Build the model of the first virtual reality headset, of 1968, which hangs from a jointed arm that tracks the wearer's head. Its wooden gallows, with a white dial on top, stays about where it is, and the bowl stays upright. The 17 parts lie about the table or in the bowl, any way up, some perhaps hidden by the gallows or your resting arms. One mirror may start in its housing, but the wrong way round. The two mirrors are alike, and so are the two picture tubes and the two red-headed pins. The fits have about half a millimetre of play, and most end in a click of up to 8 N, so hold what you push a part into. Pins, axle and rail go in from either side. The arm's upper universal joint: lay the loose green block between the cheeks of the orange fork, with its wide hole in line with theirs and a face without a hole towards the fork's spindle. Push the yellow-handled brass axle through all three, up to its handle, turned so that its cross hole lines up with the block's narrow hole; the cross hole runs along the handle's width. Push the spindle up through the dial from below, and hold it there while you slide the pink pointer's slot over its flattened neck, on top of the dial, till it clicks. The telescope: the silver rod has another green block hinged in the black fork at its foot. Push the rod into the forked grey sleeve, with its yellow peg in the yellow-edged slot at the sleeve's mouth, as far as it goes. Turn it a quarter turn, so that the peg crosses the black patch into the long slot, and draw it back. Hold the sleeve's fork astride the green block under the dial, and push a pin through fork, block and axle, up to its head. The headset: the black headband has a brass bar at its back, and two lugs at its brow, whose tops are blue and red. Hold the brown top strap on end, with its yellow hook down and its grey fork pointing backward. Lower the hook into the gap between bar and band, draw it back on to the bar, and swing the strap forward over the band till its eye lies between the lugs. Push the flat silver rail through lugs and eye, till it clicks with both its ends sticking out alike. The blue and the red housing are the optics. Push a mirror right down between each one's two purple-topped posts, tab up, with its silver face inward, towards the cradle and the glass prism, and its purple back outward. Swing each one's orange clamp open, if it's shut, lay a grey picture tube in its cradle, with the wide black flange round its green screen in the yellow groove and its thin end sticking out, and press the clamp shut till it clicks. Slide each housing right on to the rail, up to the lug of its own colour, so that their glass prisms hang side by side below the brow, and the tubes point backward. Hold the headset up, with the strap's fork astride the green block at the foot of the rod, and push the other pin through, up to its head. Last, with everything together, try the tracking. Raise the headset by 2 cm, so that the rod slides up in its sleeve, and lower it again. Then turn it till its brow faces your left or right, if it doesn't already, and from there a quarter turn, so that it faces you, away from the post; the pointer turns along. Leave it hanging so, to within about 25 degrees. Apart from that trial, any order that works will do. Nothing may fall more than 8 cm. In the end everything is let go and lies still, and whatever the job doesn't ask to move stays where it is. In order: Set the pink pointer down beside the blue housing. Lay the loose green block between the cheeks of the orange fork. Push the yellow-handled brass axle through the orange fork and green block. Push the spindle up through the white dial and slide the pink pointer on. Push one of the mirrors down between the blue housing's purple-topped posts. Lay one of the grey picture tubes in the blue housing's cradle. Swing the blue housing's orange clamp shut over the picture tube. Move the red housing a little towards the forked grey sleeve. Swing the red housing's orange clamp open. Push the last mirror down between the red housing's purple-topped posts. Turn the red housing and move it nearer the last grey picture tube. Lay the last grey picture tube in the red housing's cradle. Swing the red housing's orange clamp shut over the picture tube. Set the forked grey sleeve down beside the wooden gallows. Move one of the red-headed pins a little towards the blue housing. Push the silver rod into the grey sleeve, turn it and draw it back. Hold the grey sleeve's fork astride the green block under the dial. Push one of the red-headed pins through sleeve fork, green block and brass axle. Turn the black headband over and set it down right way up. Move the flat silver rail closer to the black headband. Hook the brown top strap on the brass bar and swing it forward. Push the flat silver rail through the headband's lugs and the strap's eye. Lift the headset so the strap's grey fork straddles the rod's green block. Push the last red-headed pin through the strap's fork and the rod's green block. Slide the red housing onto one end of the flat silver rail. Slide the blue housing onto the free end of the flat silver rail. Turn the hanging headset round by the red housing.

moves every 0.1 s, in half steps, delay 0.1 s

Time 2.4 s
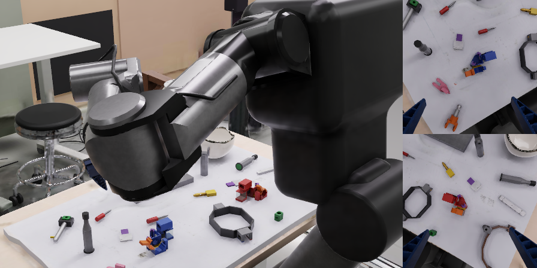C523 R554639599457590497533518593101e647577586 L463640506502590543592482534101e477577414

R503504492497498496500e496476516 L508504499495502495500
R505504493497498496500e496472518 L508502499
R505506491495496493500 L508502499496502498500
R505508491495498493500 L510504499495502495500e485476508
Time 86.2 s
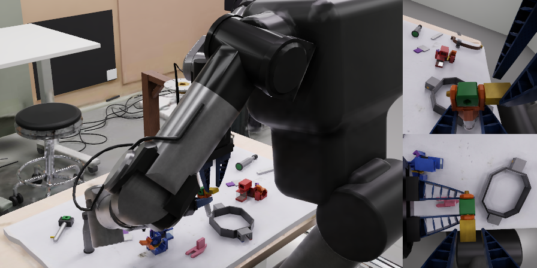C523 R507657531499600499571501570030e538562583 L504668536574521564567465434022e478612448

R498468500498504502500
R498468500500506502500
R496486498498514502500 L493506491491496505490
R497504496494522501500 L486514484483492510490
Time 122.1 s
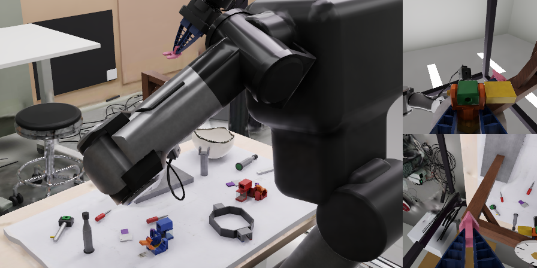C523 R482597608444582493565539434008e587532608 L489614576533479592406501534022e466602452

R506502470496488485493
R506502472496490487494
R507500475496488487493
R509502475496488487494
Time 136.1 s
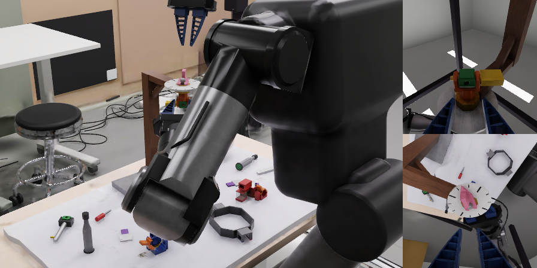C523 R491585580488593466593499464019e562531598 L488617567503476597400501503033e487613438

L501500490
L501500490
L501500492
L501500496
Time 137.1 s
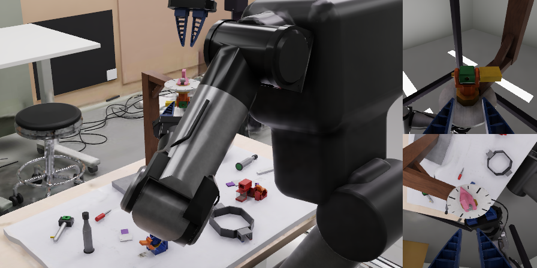C523 R491588582488594467592498460019e562533600 L488617566503476597400501504033e487612436

R519620559510530483500e507554525
R528648566513536479500e511568528
R541670570515540478500e516580530
R556684566517542480500e526590530
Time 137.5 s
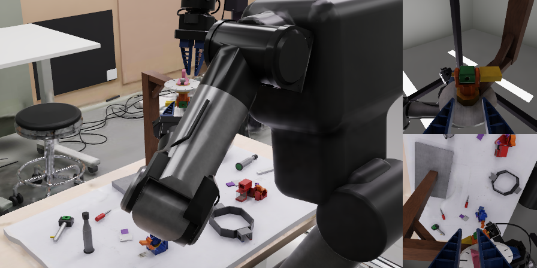C523 R494612594493597478580492441019e564543604 L488617566503476597400501504033e487612436

R568686555516540482500e537594527
R577684542514536486500e542596521
R581676527513534490500e549592514
R583660511511530493500e551586509
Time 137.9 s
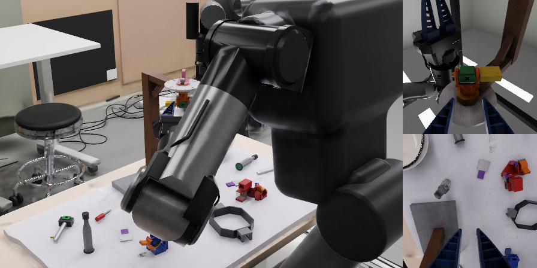C523 R507649606499600493559495419019e571561608 L488617566503476597400501504033e487612436

R577640494509526495500e550578502
R570616487504522499500e547566498
R559592479502516500500e543552495
R546566484502512500500e535538496
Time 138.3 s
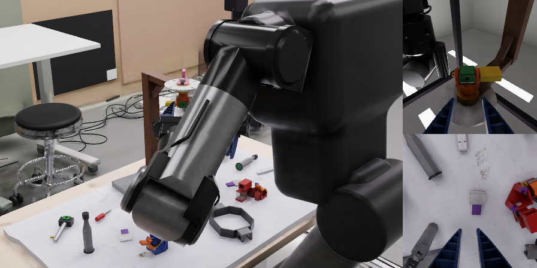C523 R523678605501600500542500409019e580576609 L488617566503476597400501504033e487612436

R526538485500506500500e521522497
R511514495e510508499
hold
hold
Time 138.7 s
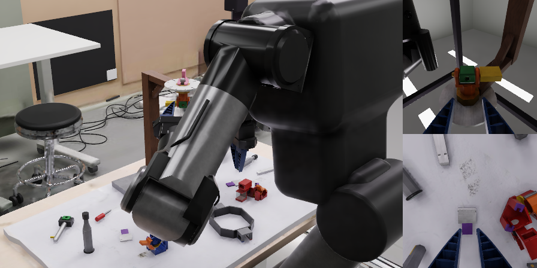C523 R526682603501600500539500408019e584580608 L488617566503476597400501504033e487612436

hold
hold
R498508502500500502530
R498516502500502502530
R500520502500502500517
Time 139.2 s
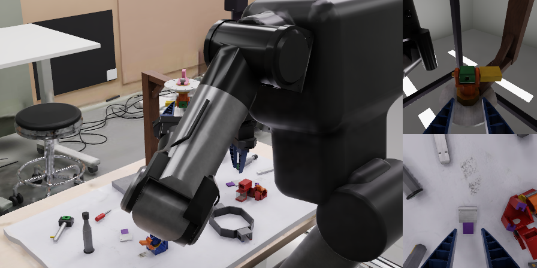C523 R525684604500600500539500408046e583581608 L488617566503476597400501504033e487612436

R498518500
R500518500
R500516498
R500516498
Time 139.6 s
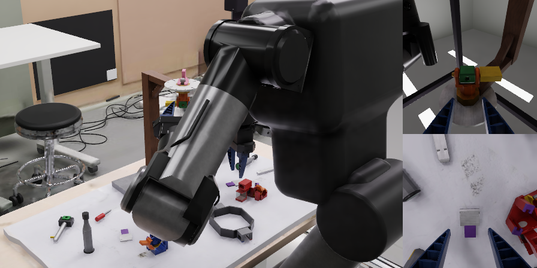C523 R525687604500600500538500408048e582583607 L488617566503476597400501504033e487612436

R500514498
R502512500
R502512500
R502512498
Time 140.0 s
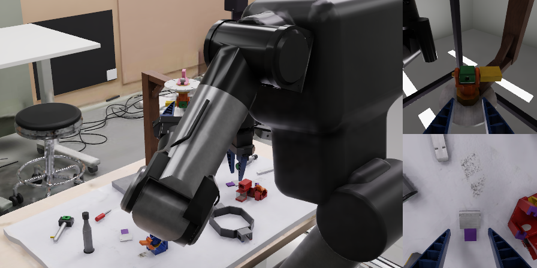C523 R524689604499600500538500408048e582584606 L488617566503476597400501504033e487612436

R502512498
R502510498
R502510498
R502512498
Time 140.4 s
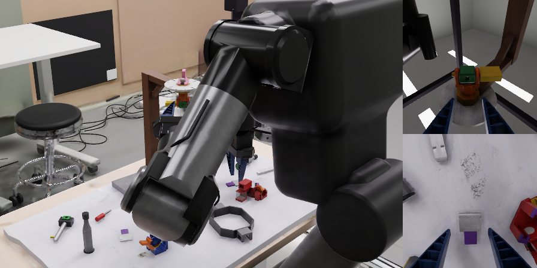C523 R524691604499600500538500408048e581585606 L488617566503476597400501504033e487612436

R502512498
R502512498
R502512500
R504510501
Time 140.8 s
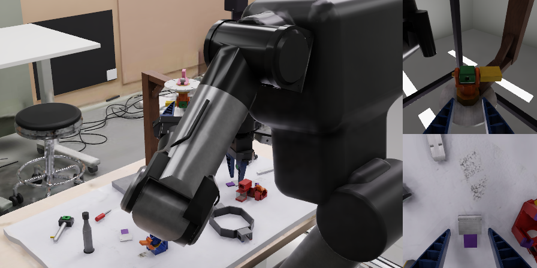C523 R524693604499600500538500408048e581586605 L488617566503476597400501504033e487612436

R502506498500500500460
R502504498500500500460
R502504498500500498466
R502502498500498498486
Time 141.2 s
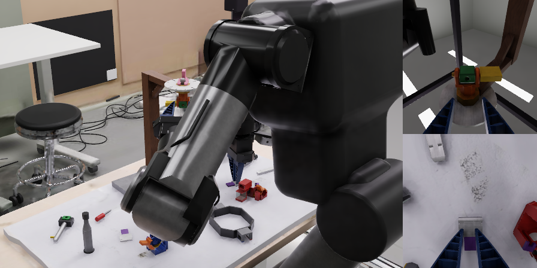C523 R524693604499600500538501408000e581587605 L488617566503476597400501504033e487612436

R502502496
R502502496
R502502496
R502502496
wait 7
R502498496
R505494495
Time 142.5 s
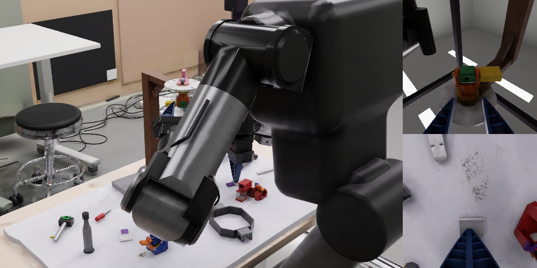C523 R524693604500600500539500408000e580587605 L488617566503476597400501504033e487612436

R504494499500500500540
R501496504500502500540
R499498506500502500536
R497498506500500500516
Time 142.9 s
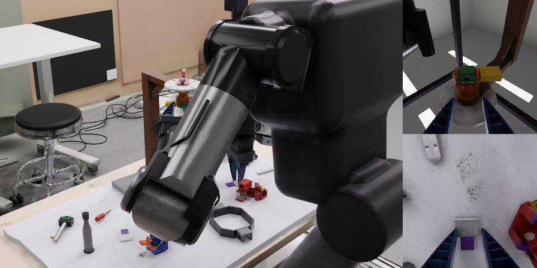C523 R525693603500600499539499408042e581586605 L488617566503476597400501504033e487612436

R498498504
R498496502
R498496502
R498498504
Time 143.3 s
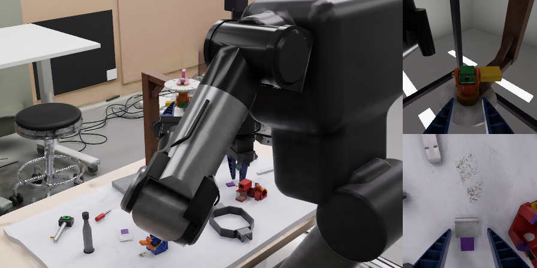C523 R525693603500600499539499408046e581586605 L488617566503476597400501504033e487612436

R499502504
R500506502
R498508500
R498510498
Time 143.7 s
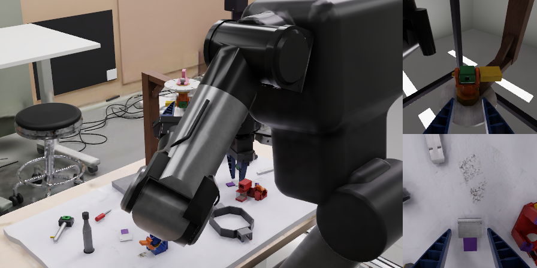C523 R525693604500600500539500408046e581586605 L488617566503476597400501504033e487612436

R501506496
R502504496
R502502496500500500460
R502502496500500500460
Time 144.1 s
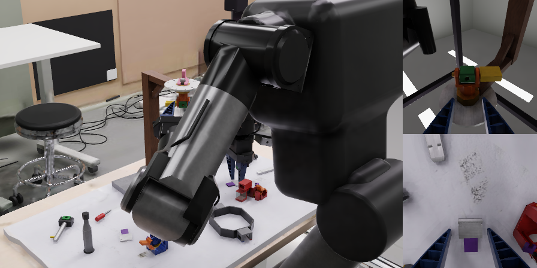C523 R525694604500600500539500408032e580587605 L488617566503476597400501504033e487612436

R502502498500500500469
R502502498500500500472
R502502498500500500472
R502502500500500500472
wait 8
R502490498 L502504498497502506488
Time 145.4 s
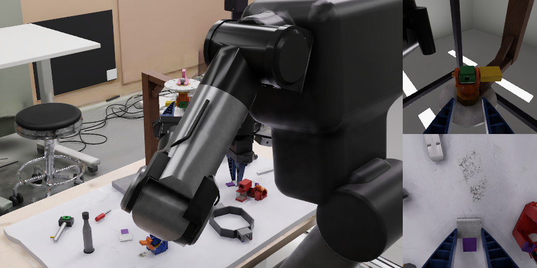C523 R525694604500600500539500408029e581586605 L488617566503476597400501504033e486612436

R501478496 L502508498496504512488
R498470498 L500508498496504514493
R494466499500500502490 L500510500494504515500
R492466501 L500510500494504515500
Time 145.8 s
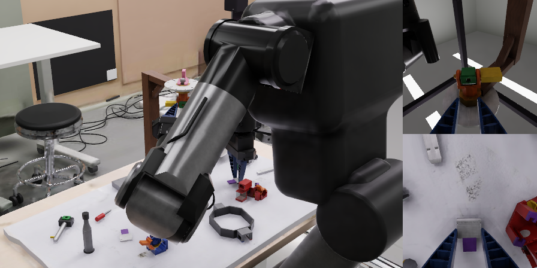C523 R525689603500600499539499408029e582585606 L488619565508480598400492506021e484610436

R487472492495500505490 L500508500496504514500
R482476484493500507490 L500506500496502512500
R482480480491502507490 L500508500497502510500
R483482478491502507490 L500506500497504510500
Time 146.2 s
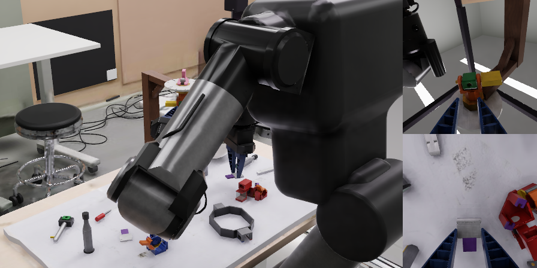C523 R524685600497600496539497408029e583583607 L489620565511483598401485508021e481608435

R482482480491500509490 L500506500496504512500
R482482480491500509490 L498508500496502512500
R484484482493502507490 L500508500497502510500
R482484480493500507490 L500508500497502510500
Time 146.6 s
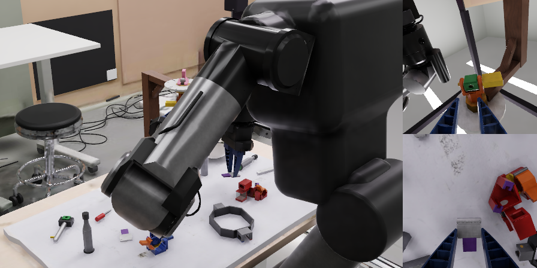C523 R521682596492599490538493408029e585582608 L489622564514486598403479511021e479607435

R483484478491500507490 L498508500496504512500
R483484478491500507490 L498508500496504512500
R483484478491502509490 L498508500496502512500
R481484477491502509490 L500508500496502512500
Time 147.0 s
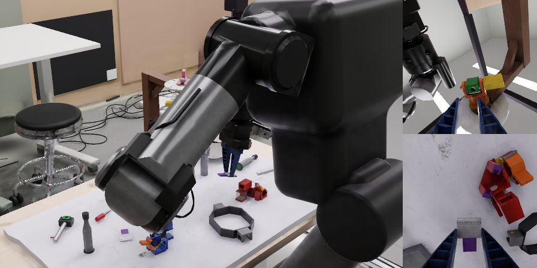C523 R518680591488598484538490408029e586582608 L489623564517490598405472514021e477605436

R483486478491500507490 L500506500497504510500
R484486480493500507490 L502504500497504510500
R485486478493500507490 L500506500497504510500
R485484478491500507490 L500506500497504510500
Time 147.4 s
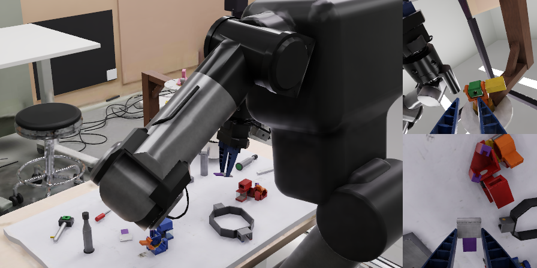C523 R515678587483596478539486409029e587582608 L489625564520494598408466517021e475603436

R481484477491500509490 L500506500496504512500
R480484479491502509490 L500508500496502512500
R483484478491502507490 L500506500498504512500
R483484478491500507490 L500504500499504510500
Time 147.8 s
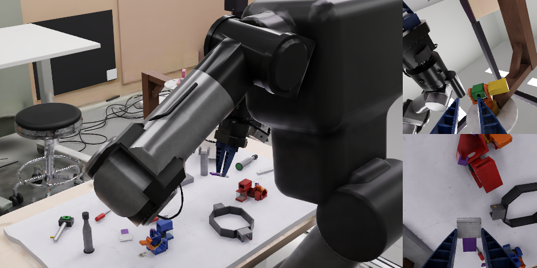C523 R512675582478593472539482410029e588583608 L489626563522497597411459520021e473601436

R484486480493500507490 L498506500497502510500
R484486480493502507490 L500508500497502510500
R483484476491502509490 L502506500499504510500e481482510
R483484478491500509490 L500506500497506510500e479480509
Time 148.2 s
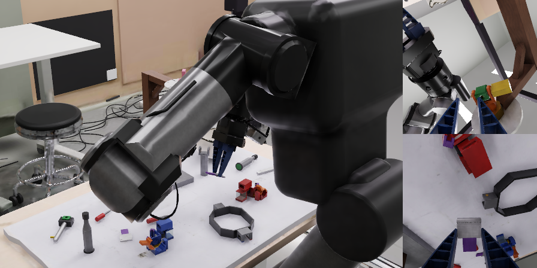C523 R509672577472590466539478411029e589584608 L489628563525501597415453522021e471599436

R485484478491500507490 L498508500497504510500
R483484478491500507490 L498506500498504512500
R481484473491500509490 L496506499496504512500
R483486478491500507490 L496506499497502510500
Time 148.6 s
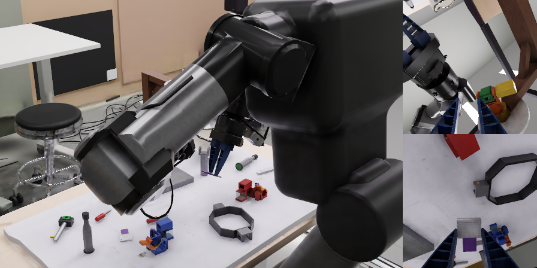C523 R506670573468586461540475412029e590585607 L489629563528505596419447526021e468596437

R485486478491500507490 L500506500499504510500
R483484478491502509490 L502506500499504510500e483484510
R483484476491500509490 L498508500496504512500
R483484476491500507490 L500508500497504510500
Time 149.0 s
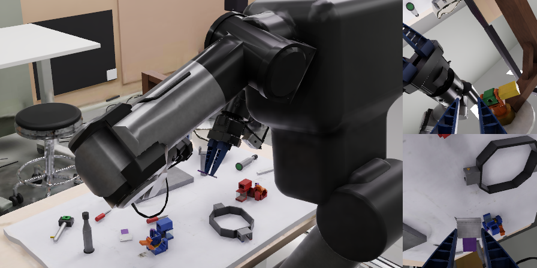C523 R504668569464583456541472413029e591586607 L489631562529508595423443529021e466594438

R481482475491502507490 L500504500499506510500
R481482475491500509490 L500506500497506510500
R483486476491500507490 L498506502497504510500
R490492487496500503490 L500514498495508520500
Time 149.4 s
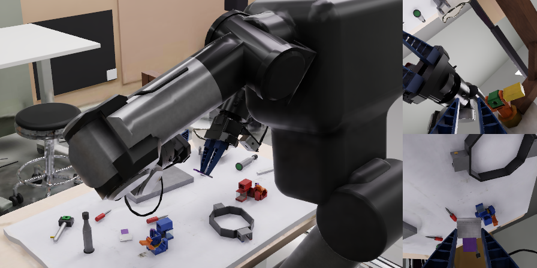C523 R501665564460578451542468415029e591588606 L489632562532512594428439533021e463591440

R494494497 L501520496494514530500
R496494499 L499520496494518533500
R496496499 L498522498496518534500
R496496499 L498524498496520534500
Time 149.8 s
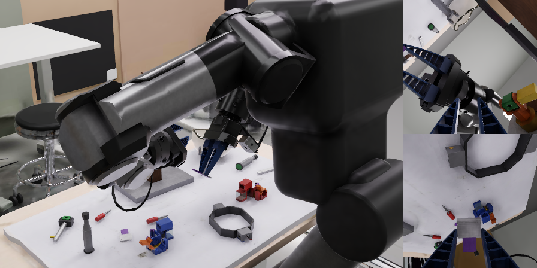C523 R501665563460577450543468415029e591589606 L490637561539524589448426543021e459584444

R496496499 L499524496496520532500e468450542
R498496500 L496522498496522532500e470448547
R498498500 L497524496494522530500
L496522498498524530500
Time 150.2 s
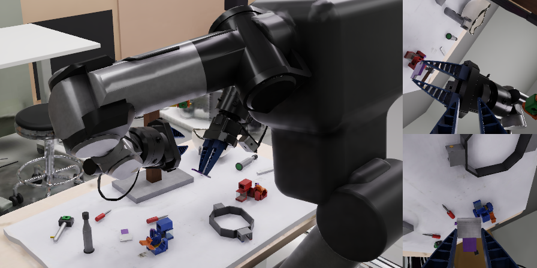C523 R500664563460577450543468415029e591589606 L490641560545535582470419551021e454577450

L497522496498524528500
L498512500498514518500e487470537
L500510502498514514500e489470537
L500514498498518518500
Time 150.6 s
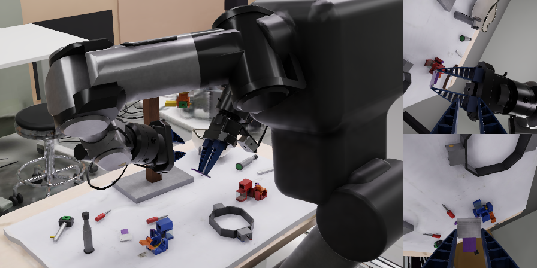C523 R500664563459577450543468415029e591589606 L490646559550545574492417555021e451571458

L498514500500516518500
L500512500500516516500
L500512500500516514500e495476540
L498510500500514514500e497474540
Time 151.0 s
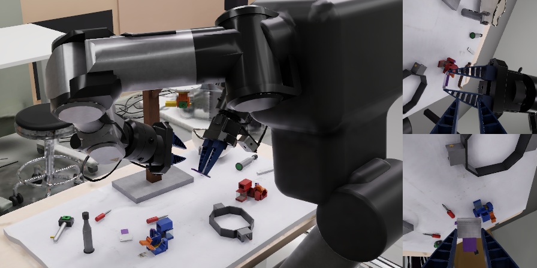C523 R500664563459577450543468415029e591589606 L490648558553551568508417555021e450568463

L498512500498512512500
L498508502501512510500
L500508500501512510500
L498508500501512510500
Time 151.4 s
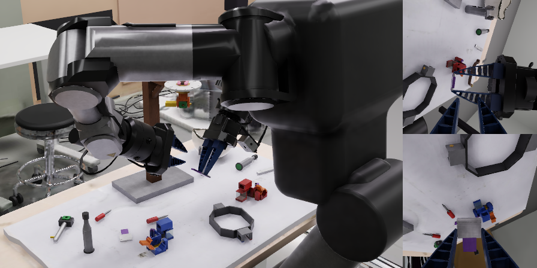C523 R500664563459577450543468415029e591589606 L490650557554555564518418555021e450565468

L500508500499512510500
L498510502498510512500e500482528
L498504502501506508500
L498504502501508506500
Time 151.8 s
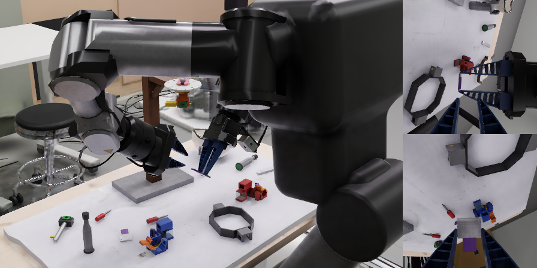C523 R500664563459577450543468415029e591589606 L490652557555559560528420553021e450563472

L498508500499510508500
L498510500498512512500
L498508500500512512500
L498508502501510510500
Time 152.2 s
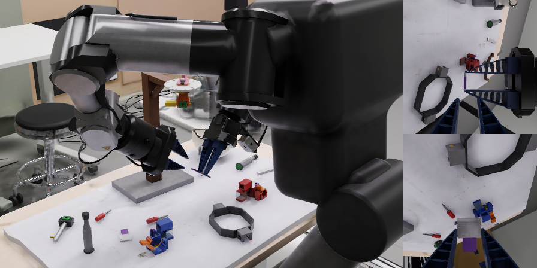C523 R500664563459577450543468415029e591589606 L490654556556563555537422551021e450561475

L498506502501506506500
hold
Le501492510
Le501492510
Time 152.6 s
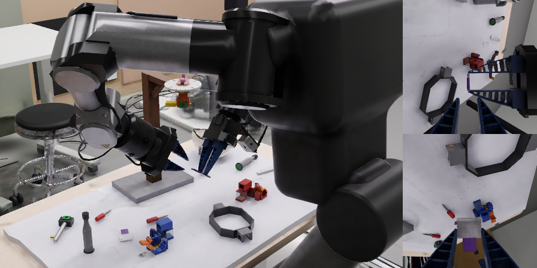C523 R500664563459577450543468415029e591589606 L490655556555564554540423549021e451560477

hold
hold
hold
hold
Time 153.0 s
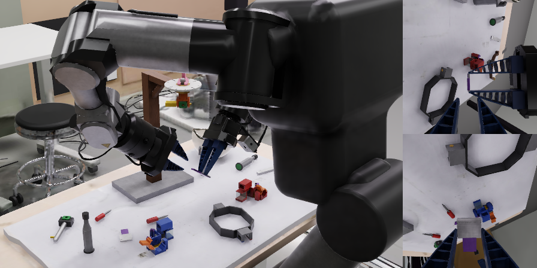C523 R500664563459577450543468415029e591589606 L490655556555564554541423549021e451560478

hold
hold
hold
L504502502
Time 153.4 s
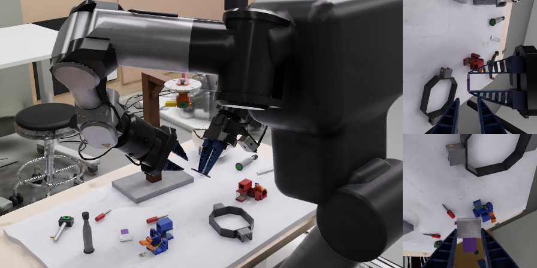C523 R500664563459577450543468415029e591589606 L490655556555564554541423549021e451560478

L505504505
L505506505
L505506505
L505506505
